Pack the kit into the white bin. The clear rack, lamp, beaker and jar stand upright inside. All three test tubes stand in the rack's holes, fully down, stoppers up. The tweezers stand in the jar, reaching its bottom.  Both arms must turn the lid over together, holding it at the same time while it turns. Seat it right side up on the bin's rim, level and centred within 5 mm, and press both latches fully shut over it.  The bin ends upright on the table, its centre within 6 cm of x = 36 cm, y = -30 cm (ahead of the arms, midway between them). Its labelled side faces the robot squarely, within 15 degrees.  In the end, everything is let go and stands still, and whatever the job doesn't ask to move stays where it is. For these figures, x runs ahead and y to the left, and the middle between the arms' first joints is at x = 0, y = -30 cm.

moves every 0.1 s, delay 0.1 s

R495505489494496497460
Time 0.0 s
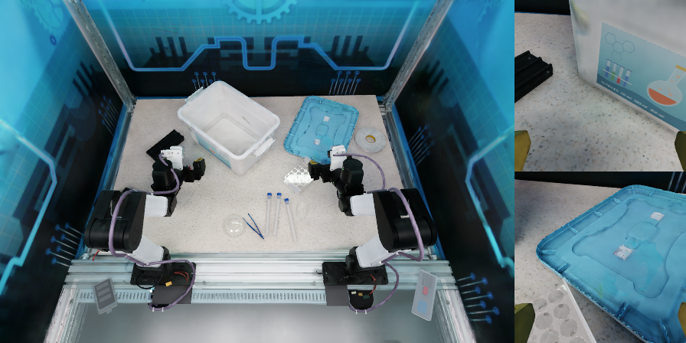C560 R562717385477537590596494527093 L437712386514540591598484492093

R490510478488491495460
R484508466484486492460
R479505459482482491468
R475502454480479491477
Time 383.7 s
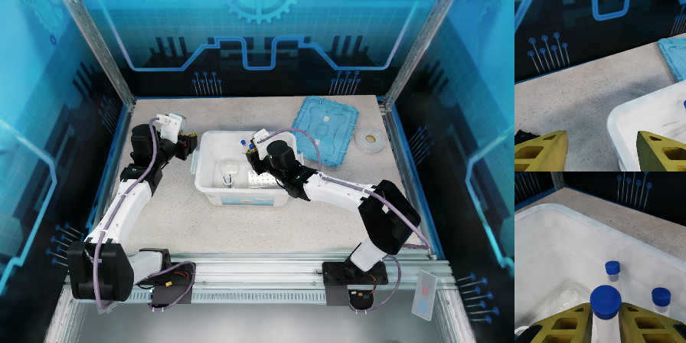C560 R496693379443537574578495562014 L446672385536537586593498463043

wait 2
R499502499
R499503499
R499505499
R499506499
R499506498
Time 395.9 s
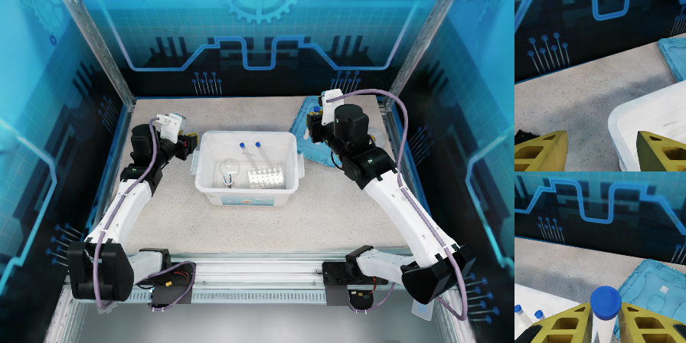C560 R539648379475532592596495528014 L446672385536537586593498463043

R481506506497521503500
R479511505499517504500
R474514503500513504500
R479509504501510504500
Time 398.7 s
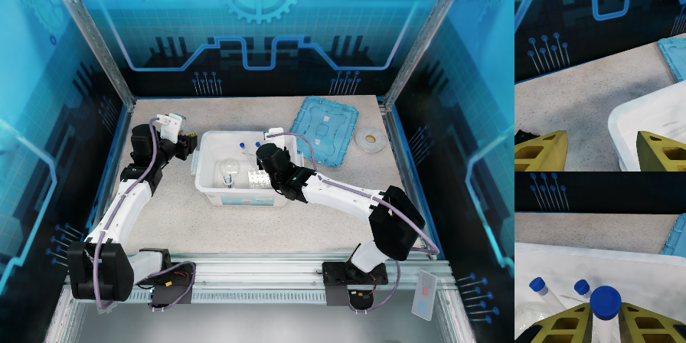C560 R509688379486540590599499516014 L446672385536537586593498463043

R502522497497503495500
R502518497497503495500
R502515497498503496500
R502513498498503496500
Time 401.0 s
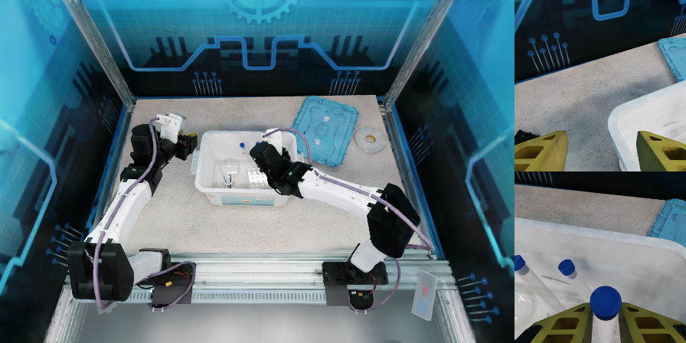C560 R511687378494550586598487514014 L446672385536537586593498463043

R507422487494499503500
R511437480488499507500
R513453475481499511500
R519474471475499512500
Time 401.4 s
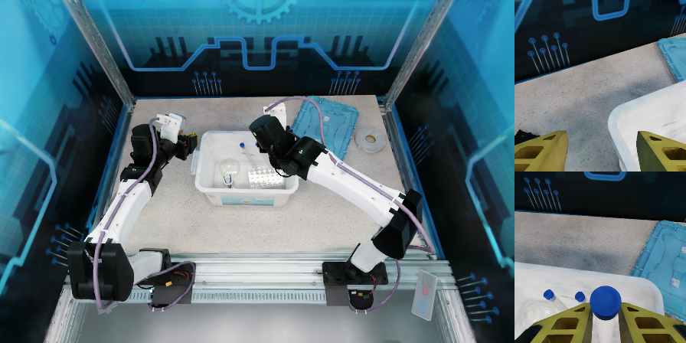C560 R512662376492552585599493514014 L446672385536537586593498463043

R524484469471500513500
R529494469470500513500
R530496467469500514500
R530499466471499514500
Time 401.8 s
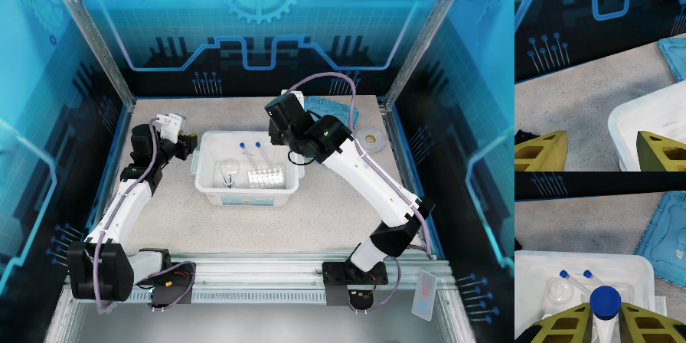C560 R519652370485567573599509511014 L446672385536537586593498463043

R529498467473499514500
R529503469475498513500
R529502471478498513500
R527503476482498512500
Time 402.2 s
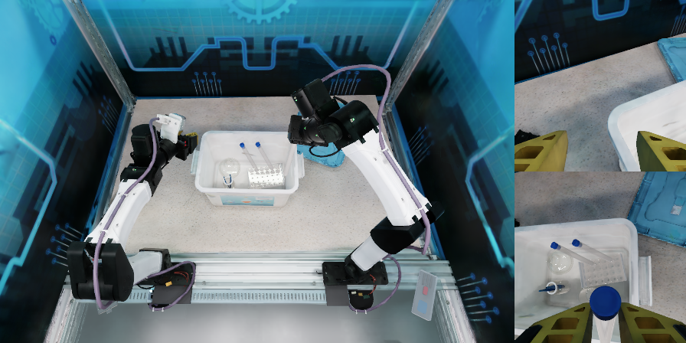C560 R530653366481581555598520503014 L446672385536537586593498463043

R524501478487497512500
R522505478489496511500
R522513477489495509500
R521522478488496507500
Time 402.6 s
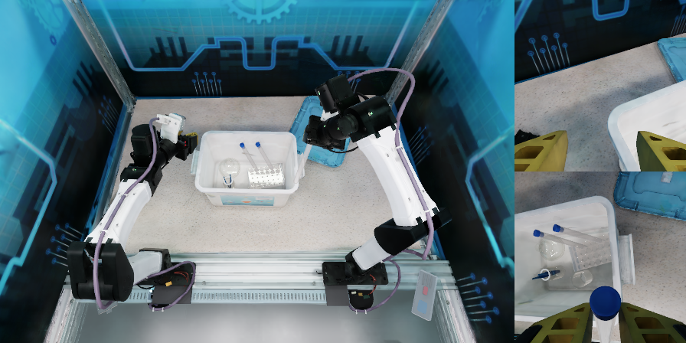C560 R540657363477587543596527495014 L446672385536537586593498463043

R520527480487496506500
R511517483491496506500
R509517485491496505500
R508520485490497504500
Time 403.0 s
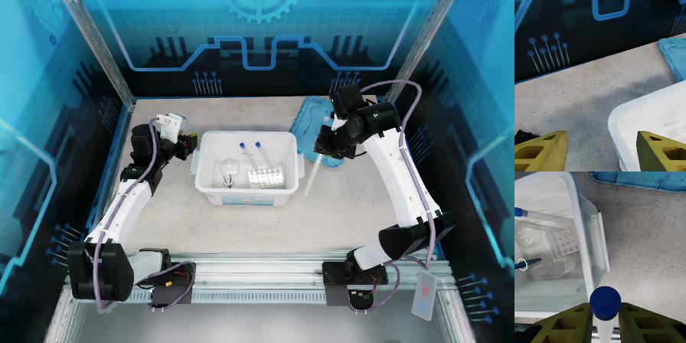C560 R547667360478593531596527489014 L446672385536537586593498463043

R509519486491498504500
R509523486489499503500
R508527487488499503500
R507528488487499503500
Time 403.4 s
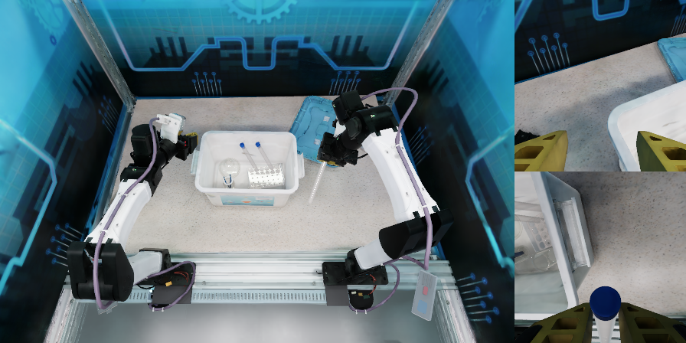C560 R551676358480596520596523484014 L446672385536537586593498463043

R506533490485500502500
R504534492485500502500
R503535492485500502500
R501523494490500504500
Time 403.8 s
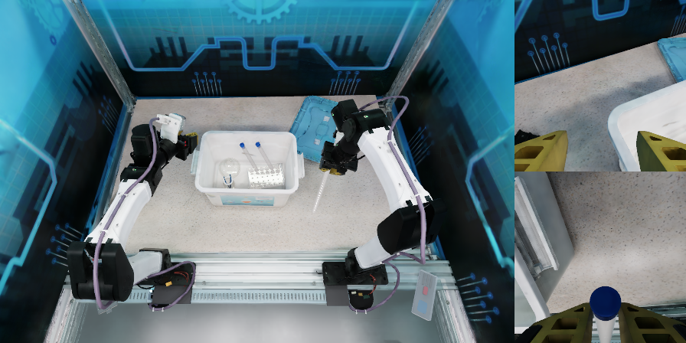C560 R555687356484599506596517479014 L446672385536537586593498463043

R500518495492500504500
R499515495492500504500
R498516494491500504500
R499516494491500504500
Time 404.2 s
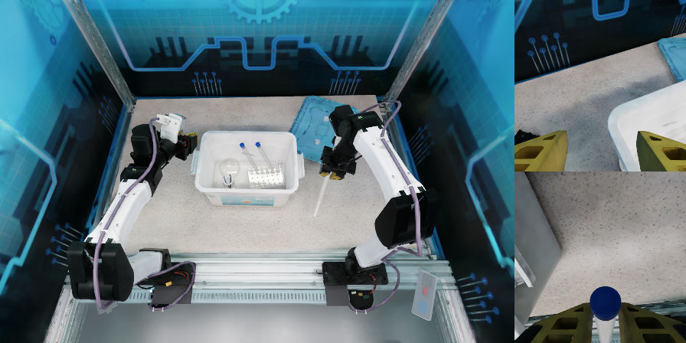C560 R556694356486599498596513476014 L446672385536537586593498463043

R499512494493500505500
R499509494494500505500
R498508493494500505500
R497509493493499505500
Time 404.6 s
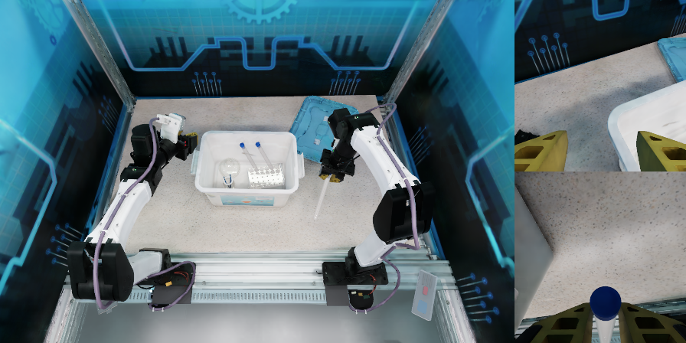C560 R557698356487599493596511475014 L446672385536537586593498463043

R497509493493500505500
R497507493494500505500
R497504493495500505500
R497501493496500505500
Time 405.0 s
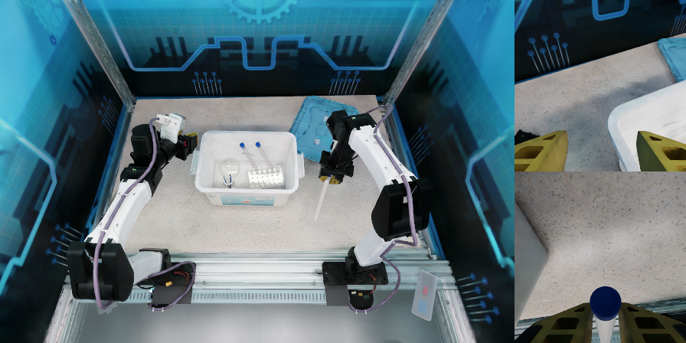C560 R557700356487599490596510475014 L446672385536537586593498463043

R497500494496500505500
R497500494496500505500
R497500494496500505500
R497500494497500505500
R497500493497499503500
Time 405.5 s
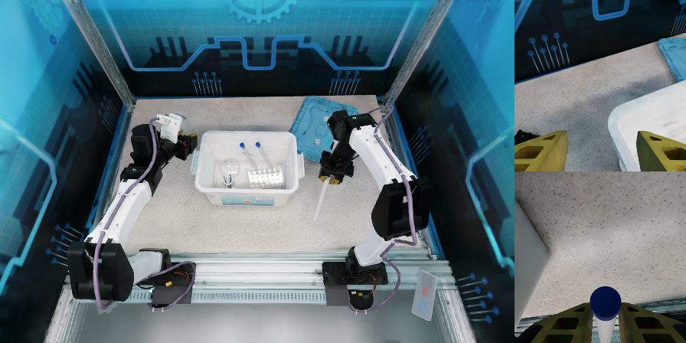C560 R557701356485598489596512474014 L446672385536537586593498463043

R498500494497499502500
R499499496
R500499496
R501499497
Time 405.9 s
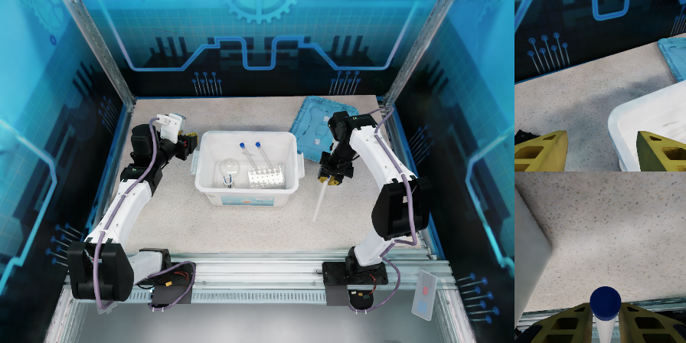C560 R556701355483598488596514475014 L446672385536537586593498463043

R501499498
hold
hold
hold
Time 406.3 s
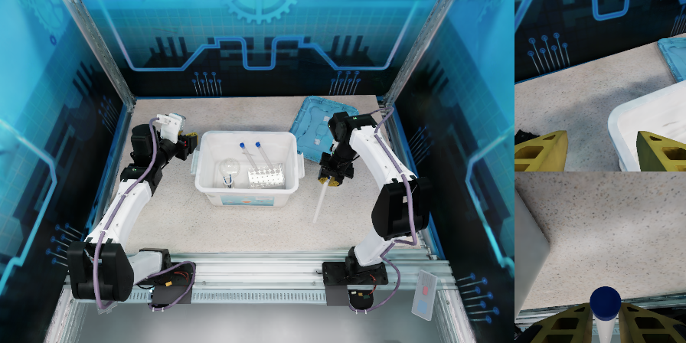C560 R556701354483597486596513475014 L446672385536537586593498463043

hold
R501499502
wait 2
R500499502
hold
R503511499496501499500
R505524496490502497500
R505528495489502497500
R505528493489501497500
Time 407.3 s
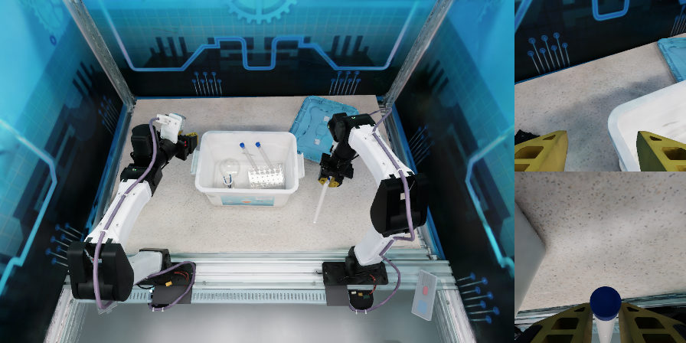C560 R557704354484597481596511473014 L446672385536537586593498463043

R504523493491501497500
R504521495493501498500
R505522495493501498500
R505523494492501498500
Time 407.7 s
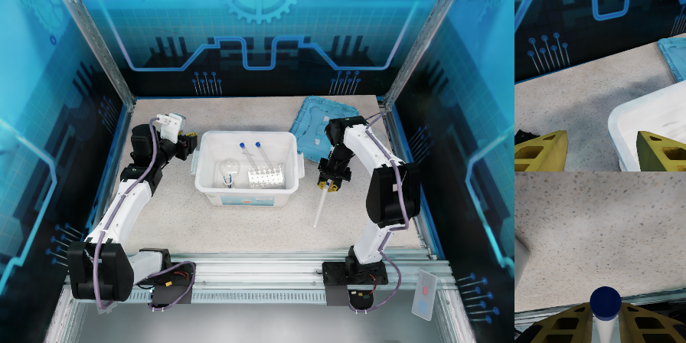C560 R558710353485595471596506471014 L446672385536537586593498463043

R504524499494501498500
R502526503496500498500
R501529505500500499500
R501532505
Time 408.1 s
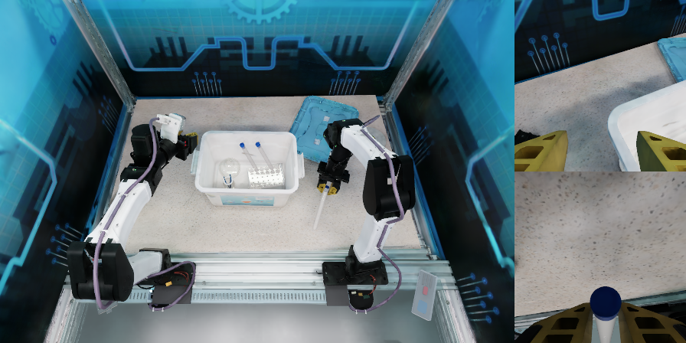C560 R558716354486593465595503470014 L446672385536537586593498463043

R502532502
R502531501
R502529500
R502527500
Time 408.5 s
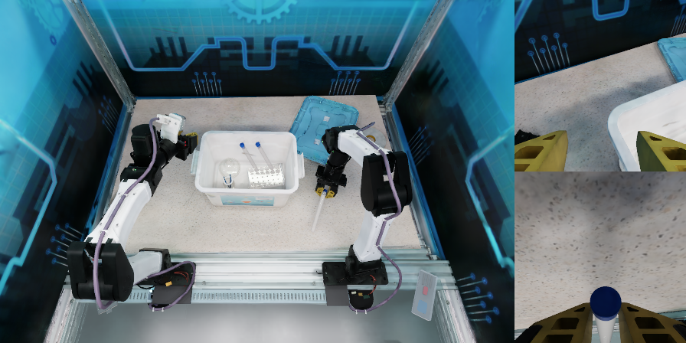C560 R558724354486593465595503470014 L446672385536537586593498463043

R502520500
R502519499500500499500
R502517497
R502516496
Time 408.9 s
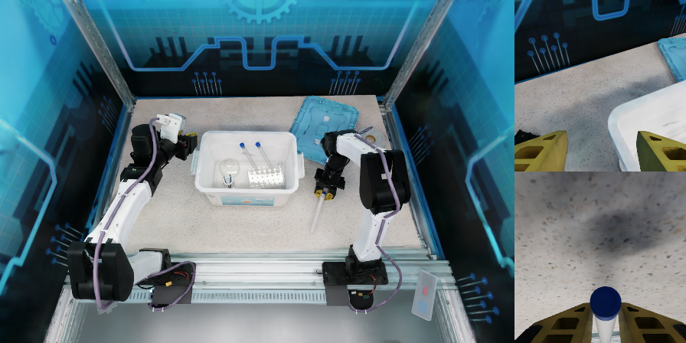C560 R558729354486593466595504470014 L446672385536537586593498463043

R503515494498500498500
R502514495
R503513494
R503512493498500498500
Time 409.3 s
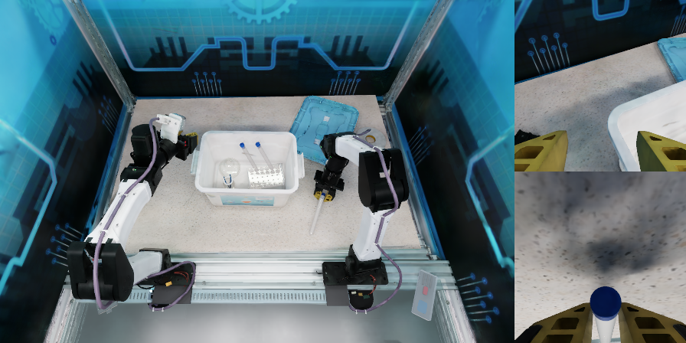C560 R558732354486593465595503470014 L446672385536537586593498463043

R503512493497500498500
R503511492497500498500
R503510491497500498500
R503508492
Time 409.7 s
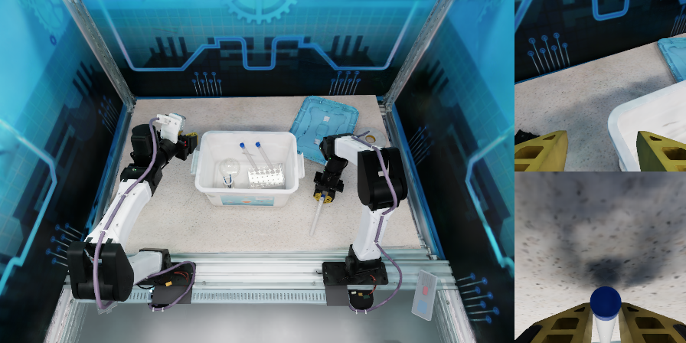C560 R558734353486592464595503470014 L446672385536537586593498463043

R503507493
R503506493
R503506493
R503506493498500498514
R503506494498500498513
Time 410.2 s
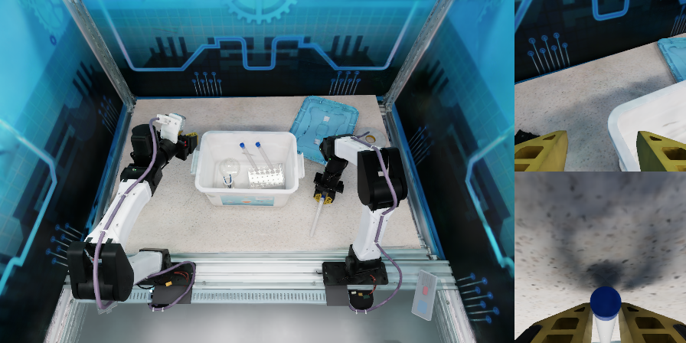C560 R558734353486592463595502470016 L446672385536537586593498463043

R502505496499500499509
R502504498
R502502499
hold
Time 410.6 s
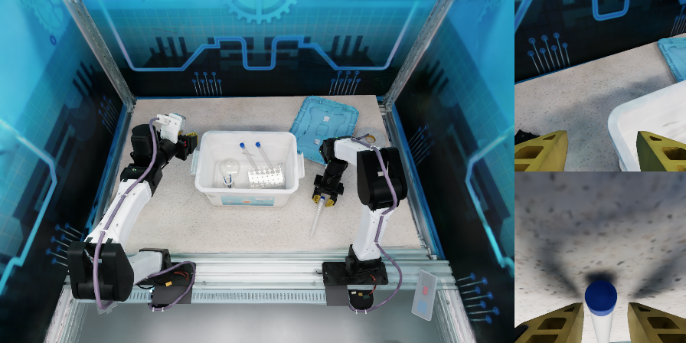C560 R559735351486591462595502470026 L446672385536537586593498463043

hold
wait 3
R502478491495500498500
R504457481491500497500
R504440486495501496500
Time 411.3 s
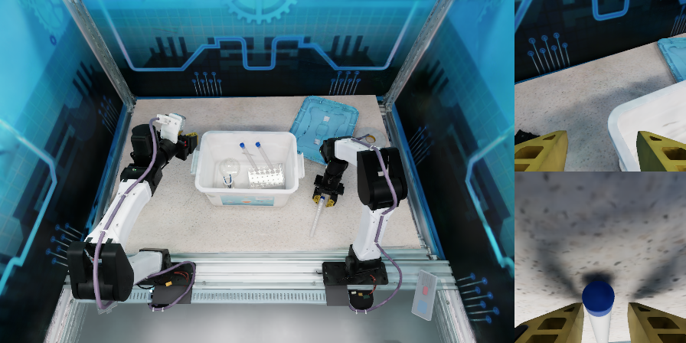C560 R559734350487591460595500469026 L446672385536537586593498463043

R502429496503501496500
R501434507512501496500
R500445511516502495500
R499465513518501495500
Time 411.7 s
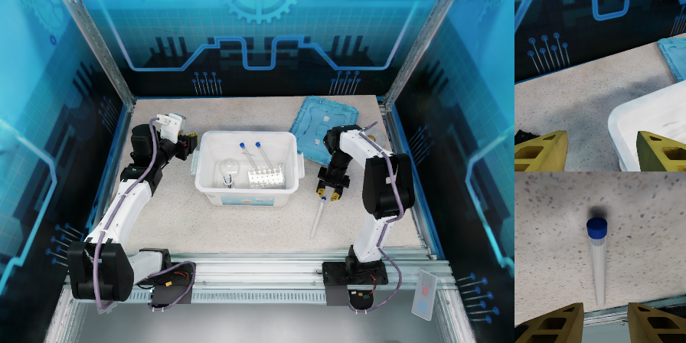C560 R560719351489593464595499468026 L446672385536537586593498463043

R496479515520500496500
R494490513517499498500
R494500510513499500500
R494506506509499500500
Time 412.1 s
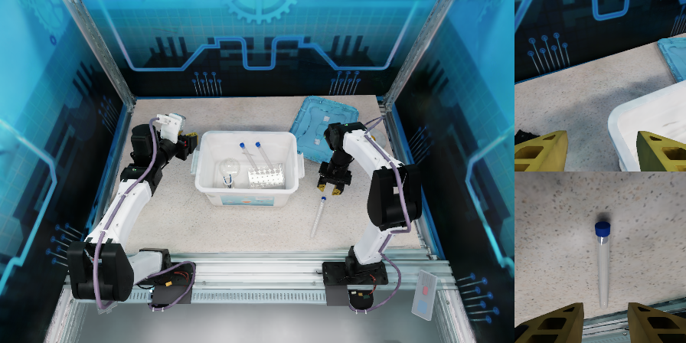C560 R560714353492597477595500468026 L446672385536537586593498463043

R494509505507499500500
R494508506507499501500
R494507507507499501500
R495504507506499501500
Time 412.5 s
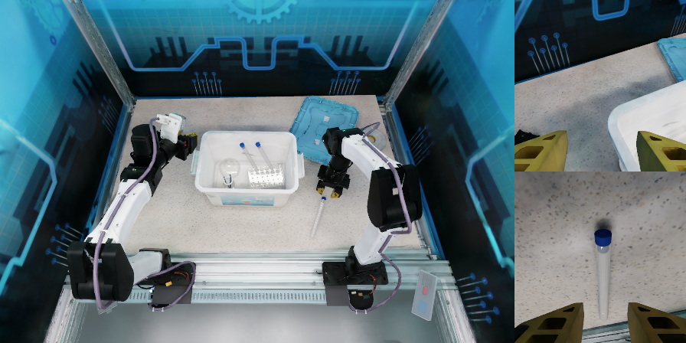C560 R560719352493597478595500469026 L446672385536537586593498463043

R495502505505499500500
R496501502503499500500
R497502499501499500500
R497502497
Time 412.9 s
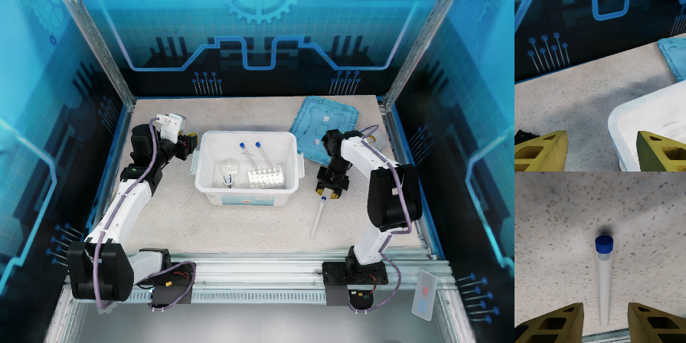C560 R560721352492597479595501469026 L446672385536537586593498463043

R497502497500499500500
R497501498
R496499501
R496499501
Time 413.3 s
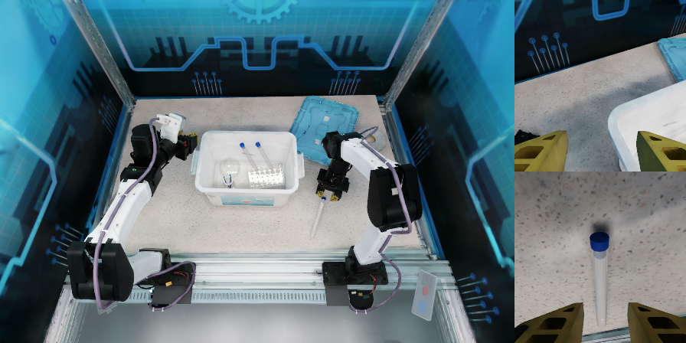C560 R560722351493597477595500469026 L446672385536537586593498463043

R496499502
R496499502
R496499502
R496499502
R497499501
R498499501
hold
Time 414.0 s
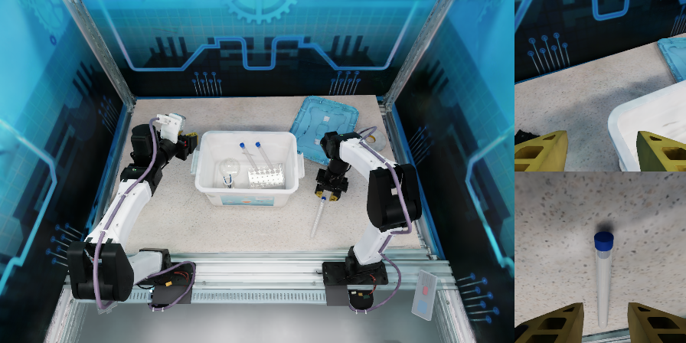C560 R559722351493597478595500470026 L446672385536537586593498463043

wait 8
R497506502499500503500
R495514504496499506500
R496522503493500507500
R497530501489500507500
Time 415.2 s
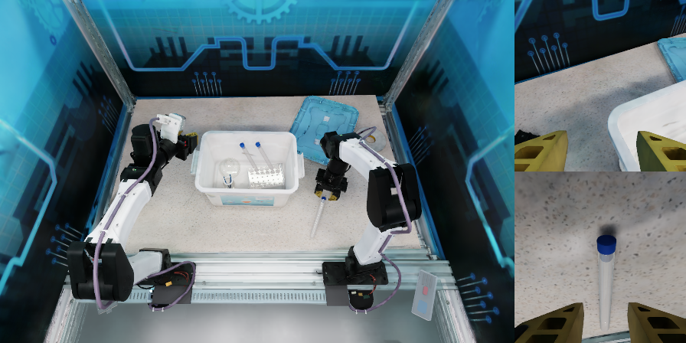C560 R559723352492597478595501470026 L446672385536537586593498463043

R499530500488500507500
R500526500489501506500
R500519501491501505500
R500514502494501504500
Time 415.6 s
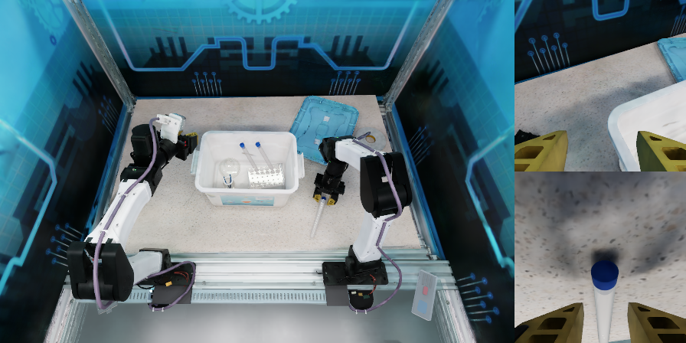C560 R559732351490594467595499469026 L446672385536537586593498463043

R500508503496501504500
R500505505497501504500
R499503504498501504500
R498503504498501504500
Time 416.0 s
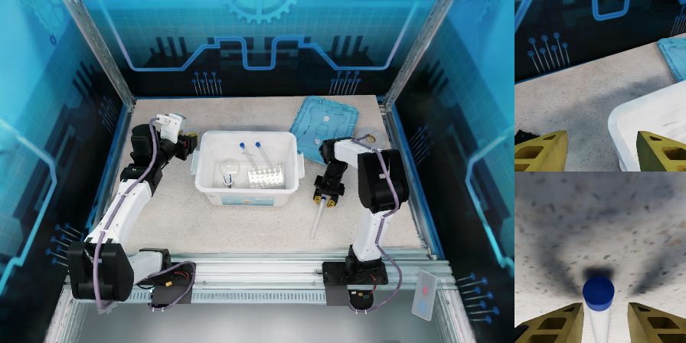C560 R560735351490593464595498469026 L446672385536537586593498463043

R498502505498501504500
R498502504498501504500
R499501504498500503495
R499500501499500502495
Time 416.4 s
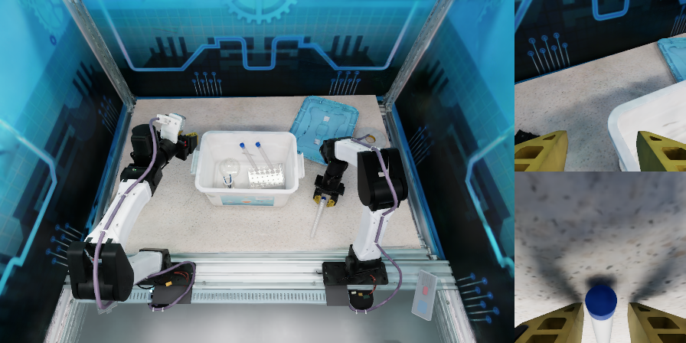C560 R560736352488592463595499468025 L446672385536537586593498463043

R499499500499500501490
R500499498499500500490
R500499498499500500491
R501499498499500500493
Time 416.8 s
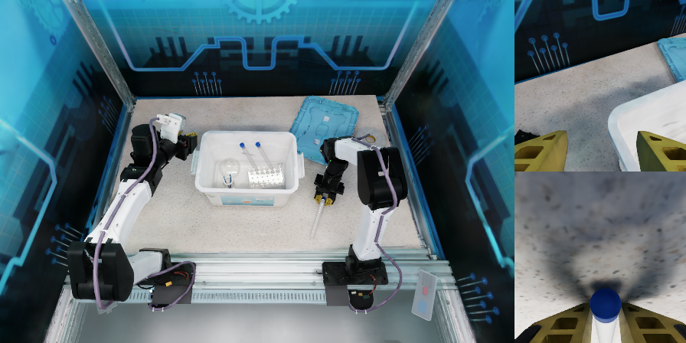C560 R559736352487592463595501468014 L446672385536537586593498463043

R501499498499500500495
R501499498499500500495
R501494494497500499505
R501489491496500499500
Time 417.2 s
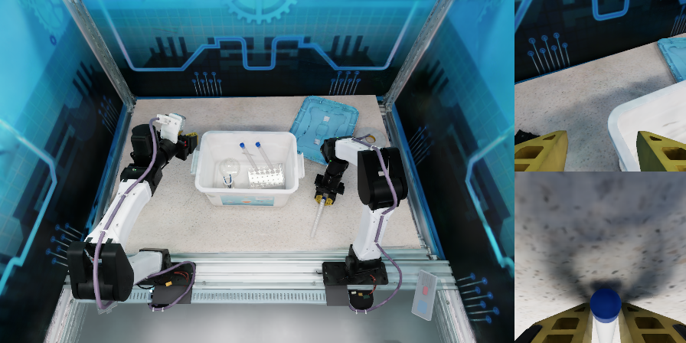C560 R560735352486592463595501468014 L446672385536537586593498463043

R501480491496500499500
R501474492497500499500
R500471496
R500469499501500500500
